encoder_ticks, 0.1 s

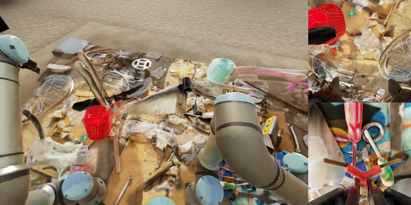R joints -13 -95 127 -88 -85 -172, 105 -547 112, 20 54 -82, -94 35 1, 13. L joints 110 -107 81 -90 -99 17, 378 529 564, 46 0 -89, -1 100 0, 88. Camera -121 -48 960, 65 2 -76, 4 -100 1
1906,968,3498,1051,1078,89,13,3295,826,2965,1025,919,2247,88

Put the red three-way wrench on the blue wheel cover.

1826,1006,3526,994,1002,-22,0,3295,826,2965,1025,919,2247,88
